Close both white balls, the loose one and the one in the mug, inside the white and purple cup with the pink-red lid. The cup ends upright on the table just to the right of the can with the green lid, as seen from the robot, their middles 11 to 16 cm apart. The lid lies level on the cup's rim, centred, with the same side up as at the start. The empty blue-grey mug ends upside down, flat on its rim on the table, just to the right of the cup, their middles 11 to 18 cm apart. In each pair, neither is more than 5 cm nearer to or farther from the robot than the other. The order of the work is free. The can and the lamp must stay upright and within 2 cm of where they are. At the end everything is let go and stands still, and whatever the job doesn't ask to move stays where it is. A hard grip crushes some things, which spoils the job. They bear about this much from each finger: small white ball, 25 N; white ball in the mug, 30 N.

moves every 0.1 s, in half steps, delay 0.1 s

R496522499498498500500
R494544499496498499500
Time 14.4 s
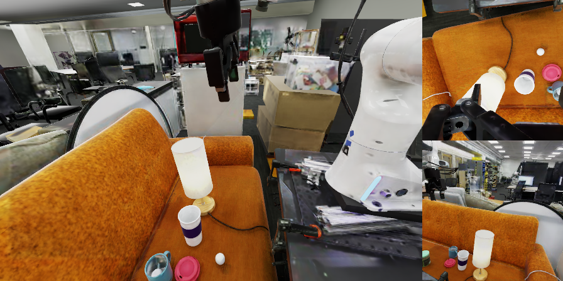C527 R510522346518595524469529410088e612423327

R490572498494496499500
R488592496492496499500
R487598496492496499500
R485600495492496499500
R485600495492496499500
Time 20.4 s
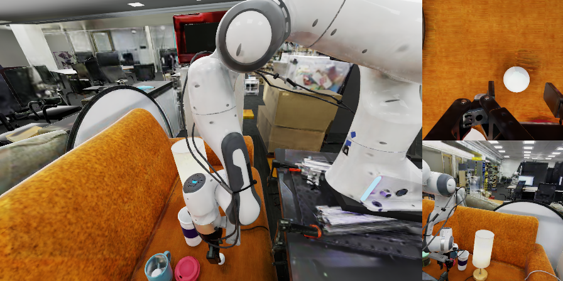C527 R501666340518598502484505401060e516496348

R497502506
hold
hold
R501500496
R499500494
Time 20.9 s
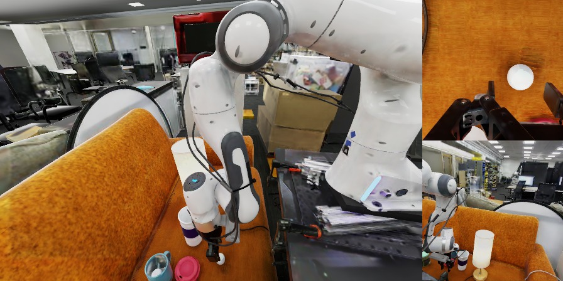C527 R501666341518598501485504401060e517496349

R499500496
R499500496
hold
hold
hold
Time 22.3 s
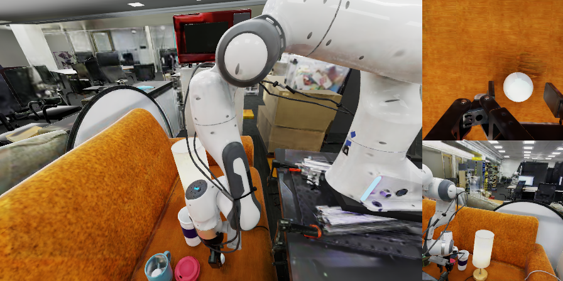C527 R503674339519598501486503401060e516503349

R496526501
R493514503502502502478
R493506503502502502478
R495502503502502502481
R497500504502502502490
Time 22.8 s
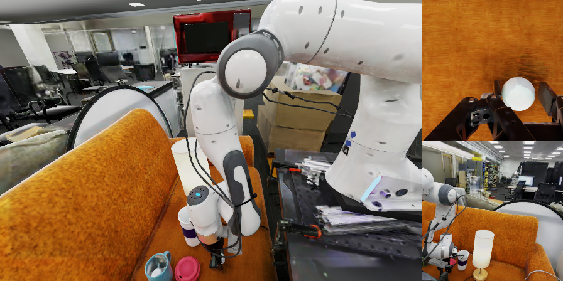C527 R503678339518598500486503401039e516508348

R497500504
R499500504
R501500506
R501500504
hold
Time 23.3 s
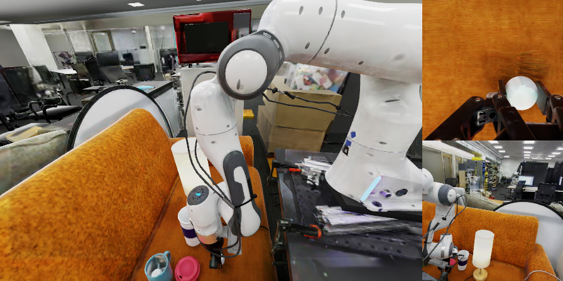C527 R502678339517598501485503401038e516508348

hold
hold
R500480500
R500460500
R489426506
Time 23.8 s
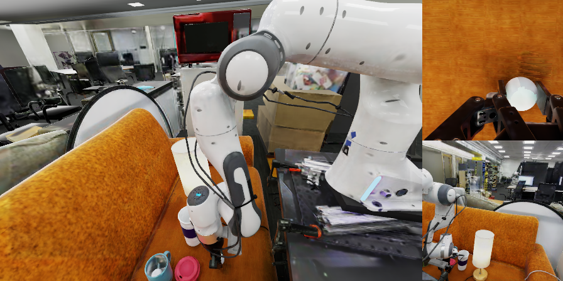C527 R502678339517599501485503401038e516505347

R480394513500500502500
R468364523
R464346533499498504500
R463340543500496502500
R464340549500494502500
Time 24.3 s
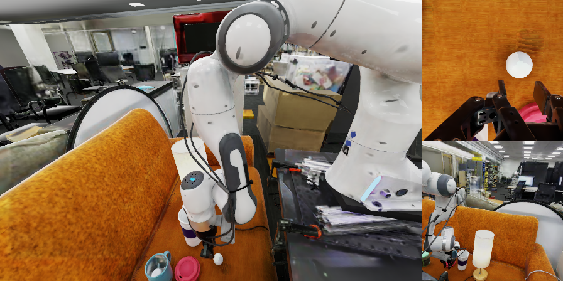C527 R493661343511599501484503401038e518492350

R461348554498492502500
R458356560497490504500
R459382562497490504500
R463406563499490504500
R471430554499490504500
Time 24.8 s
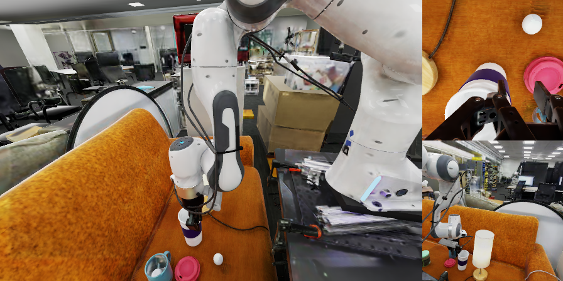C527 R480639355505600501484502401038e523475357

R482452538500490502500
R487468530500490502500
R488480526500490502500
R486486526500490502500
R482488525499490504500
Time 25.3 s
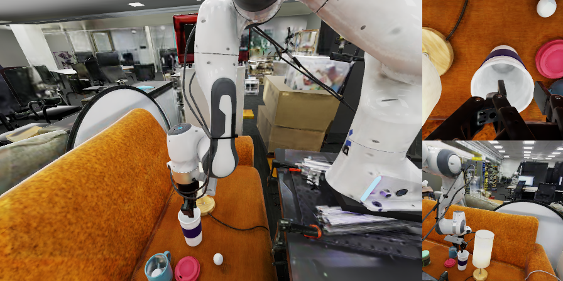C527 R476635361501600502486502401038e525471361

R480490523499490504500
R480492521499490504500
R483494515499492504500
R484500514499490506500
R486506512499490506500
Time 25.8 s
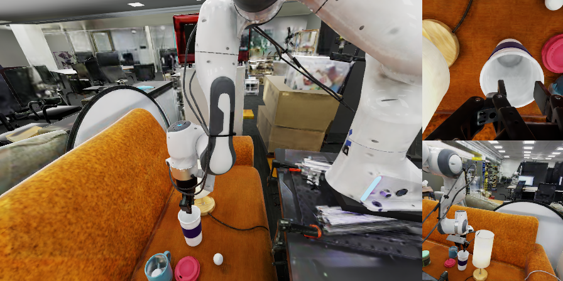C527 R474634364499600502487502401038e526471363

R488510514499490508500
R490512514499492506500
R492510513499492504500
R492506509500492502500
R492502509500492502500
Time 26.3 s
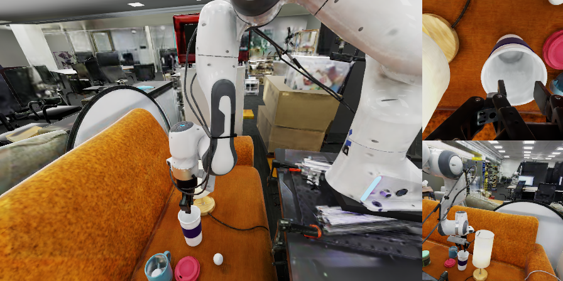C527 R473635365496600502487501401038e525472363

R492500509500492502500
R495500507500492502500
R495502507500494500500
R497502504
hold
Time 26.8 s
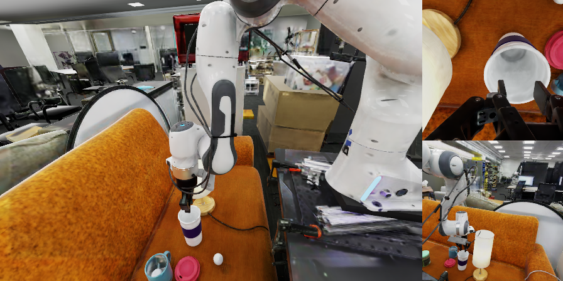C527 R472635366496600502490502400038e525473364

R499500496
R499500494
R501500496
hold
hold
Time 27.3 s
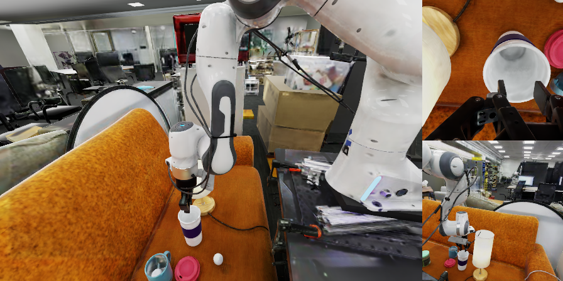C527 R472636366495600501491501400038e526473365

R504500503
hold
hold
hold
hold
hold
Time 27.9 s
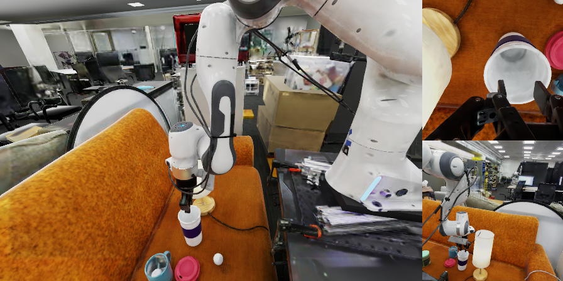C527 R472636366496600502491501400038e526473365

R519502485498500498500
R535506471497502495500
R556516453495504493522
R571524441493506491522
R578528434492508489519
R572536431491510490511
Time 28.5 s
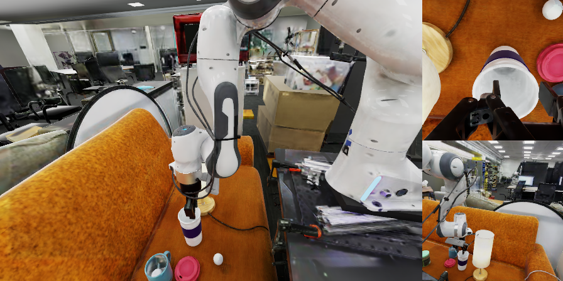C527 R480639359502600499491499400058e525475364

R568544432493510491500
R564550433493512493500
R547542447495510495500
R540550454495512495500
R537560459495512495500
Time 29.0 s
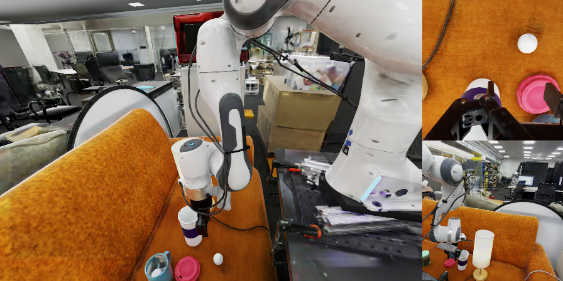C527 R492647349509599495490496401060e522480362

R533568461495512495500
R524562467496512497500
R515562472496510499500
R508558479498510500500
R503552484498510502500
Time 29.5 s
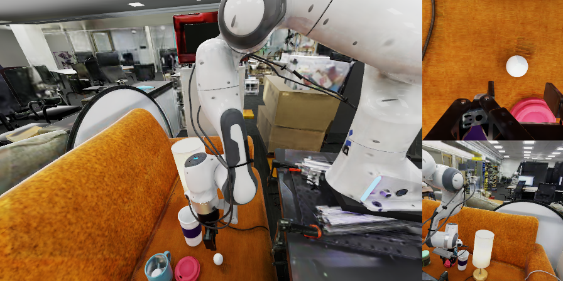C527 R498657343514599491487493401060e520488361

R502548488500510502500
R500540490500510502500
R499532492500508502500
R497528493500508502500
R497526493500508502500
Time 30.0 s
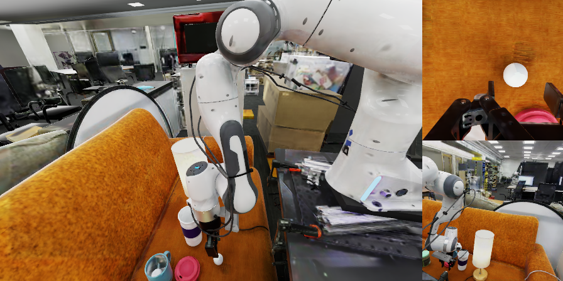C527 R499663341515598490486492401060e519495362

R499526496500508502500
R501526496500508500500
R500522498500508500500
R498516498500506502500
R498510500502506502500
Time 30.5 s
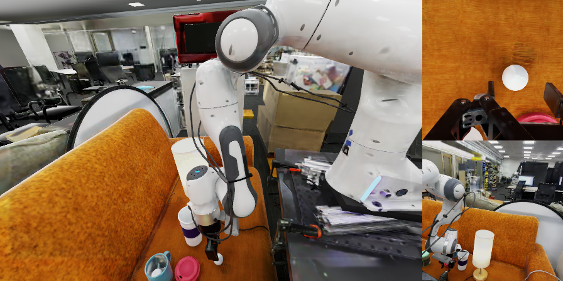C527 R499666341515598489485491402060e519498362

R500506500502506502500
R500504500502506502500
R500504500502506502500
R500504500
hold
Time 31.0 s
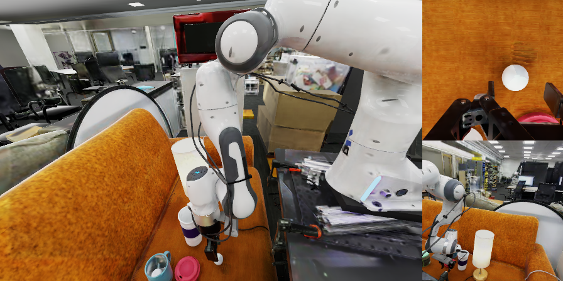C527 R499667340514598489483491402060e519498361

R502502502
R501502504
R501500506
R501498504
R501498504
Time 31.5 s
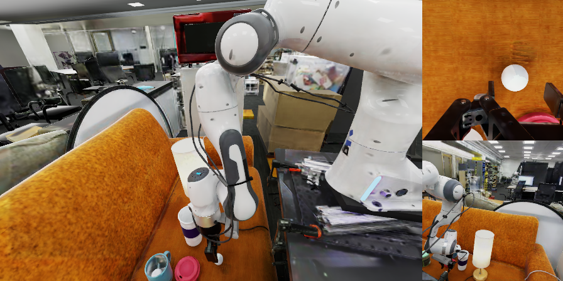C527 R499668340514598489482492402060e519499360

hold
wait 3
R503510496
R505522495
R507542493
R505558493
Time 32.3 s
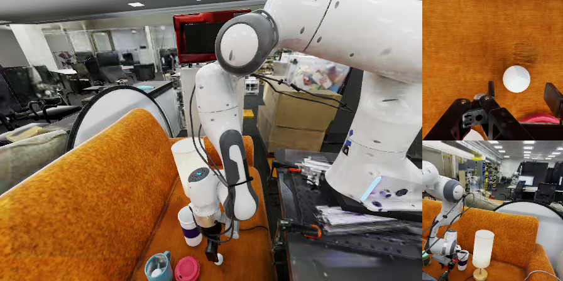C527 R500669340514598489482492402060e519500360

R501554494
R497552495
R494548497
R492536499
R492528499
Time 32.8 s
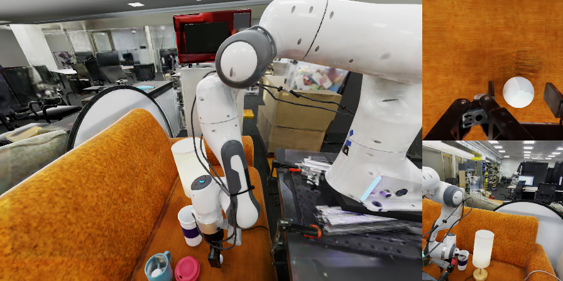C527 R501676339514598489482492402060e518506359

R492520501
R492516501
R494512501500500500477
R494512501500500500477
R496510501500498500480
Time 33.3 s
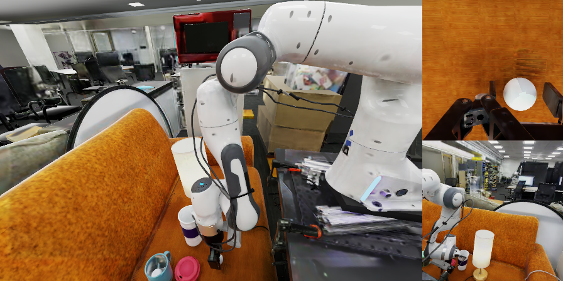C527 R501677339514598489482492402049e518508359

R496510501500498500489
R496508499
R498508500
R500506500
hold
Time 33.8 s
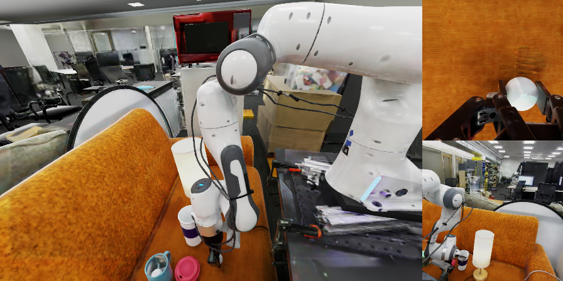C527 R500678339514598489482492402038e519509359

hold
hold
hold
hold
hold
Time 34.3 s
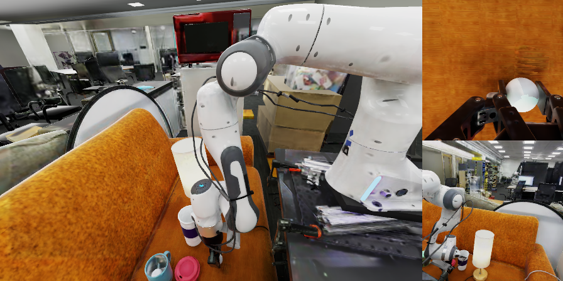C527 R500679339514598489483492402038e519510359

hold
R500482500
R498468502
R498460502
R498452502
R504456499
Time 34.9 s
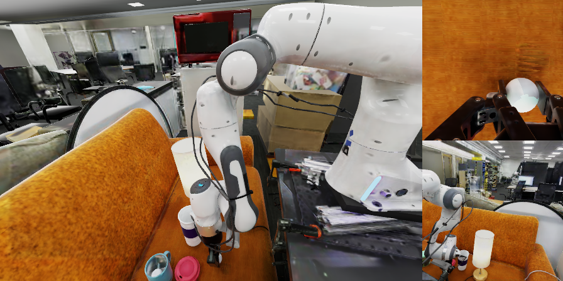C527 R499677340513599490483492402038e518509359

R509462497
R511468498
R511474496
R511476498
R509480497
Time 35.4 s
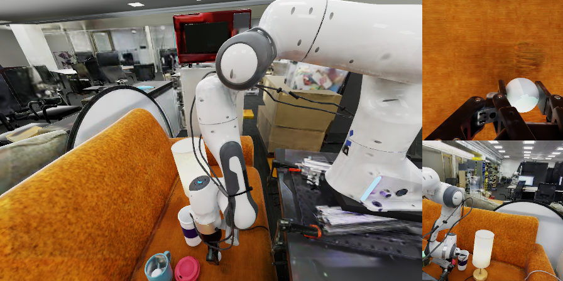C527 R500675340514599490483492402038e518506359

R504484499
R502490498
R500496498
hold
R500504500
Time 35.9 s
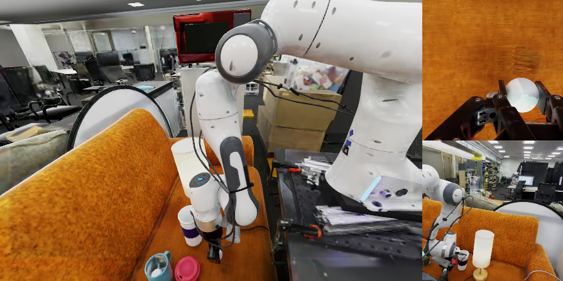C527 R500672339514598489483492402038e518503359

R498506500
R498506500
R498506500
R498506500
R498506500
R498506500
R498506500
R493484503
R489464508
R477426518504500503500
R469390527503498505500
R463360539505496505500
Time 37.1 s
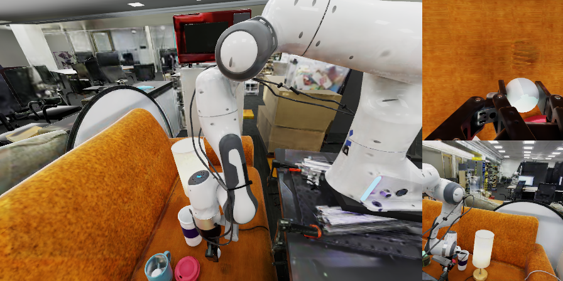C527 R497668341512599489482492402038e519498361

R462342546507496505500
R458340556507494505500
R455344562507492505500
R446362572509490508500
R436382581511490510500
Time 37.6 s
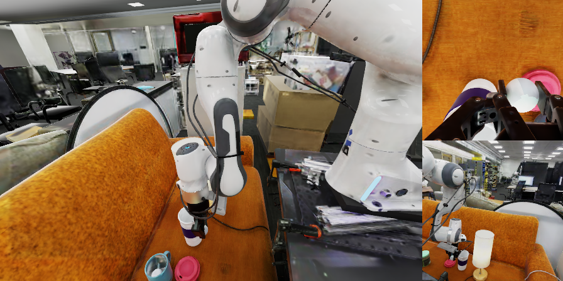C527 R485644351508600494483495402038e523479363

R446420572511490510500
R459452552509490508500
R472478534507490505500
R475492526505490505500
R478496525505490505500
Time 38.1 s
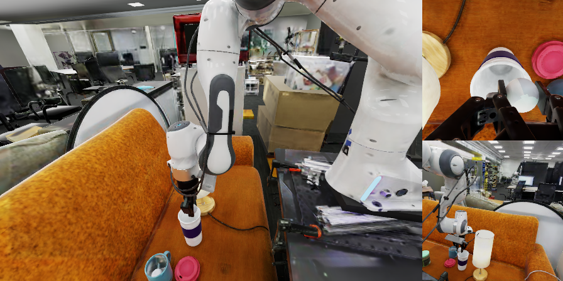C527 R476634361503600498484498401038e527471366

R477498527507492505500
R482500523506492503500
R482504521507492505500
R483510517507490505500
R483514517509490508500
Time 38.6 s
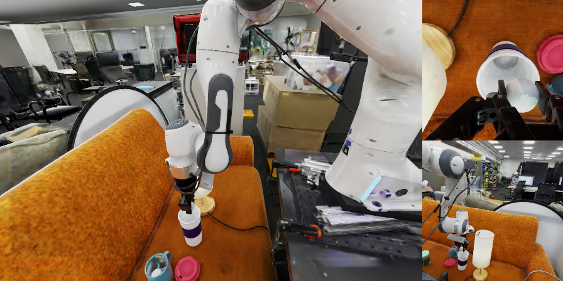C527 R475634364502600499485500401038e527471365

R481516515509490508500
R480514509507492507500
R481510505505494507500
R481506503503494507500
R483504505503496507500
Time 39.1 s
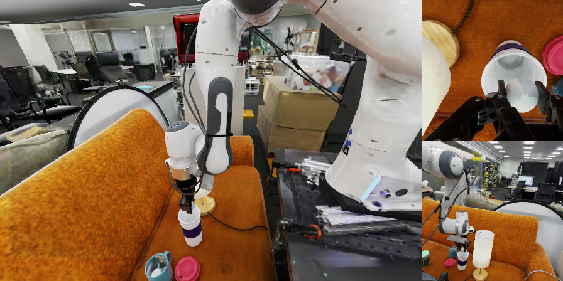C527 R474635365502600501487502401038e526472364

R483504505503496507500
R485504506503496507500
R487504504503496507500
R492504501
R494502499
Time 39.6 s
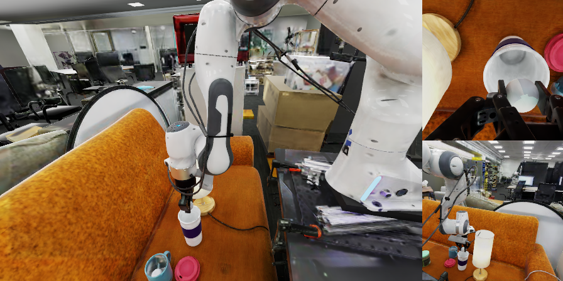C527 R472636366499600502490502401038e525473364

R496500497
hold
hold
hold
hold
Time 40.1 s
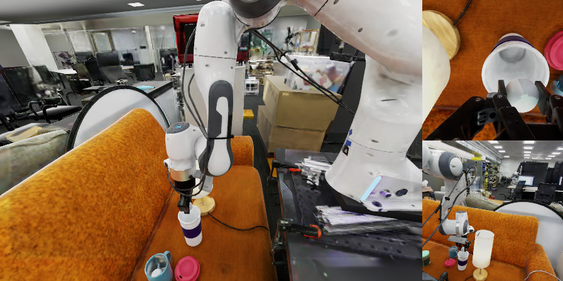C527 R472636365498600503489503401038e524474363

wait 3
R502518500
R502538502
R502562502
R498582502
R496584501
R492578501
R490556500
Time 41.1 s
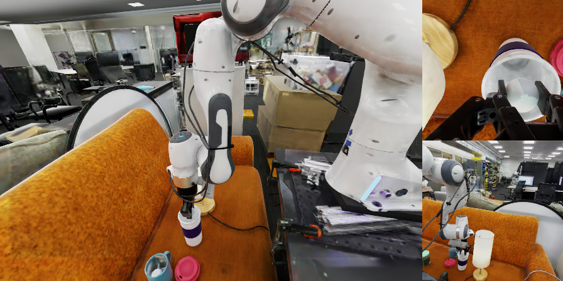C527 R473647366499600502489502401038e522481363

R488536502
R489520502500500502507
R489508502500500502507
R494504501500500502506
R496504501
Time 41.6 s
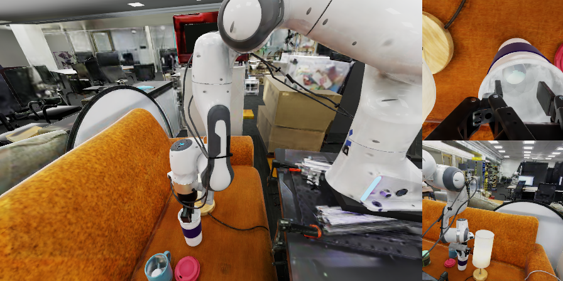C527 R472651366498600502489502401045e521487363

R498504502
R498504502
hold
hold
hold
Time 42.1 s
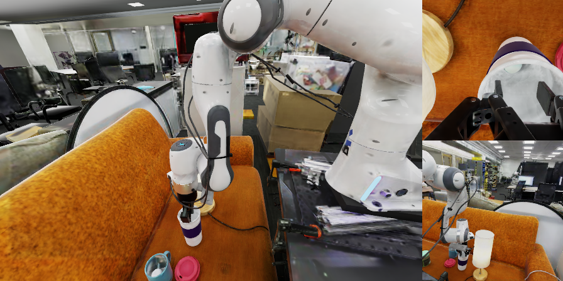C527 R472651366498600502489502401045e521487363

hold
R504482499
R509464497
R507438497
R506414499
R509412483503500492500
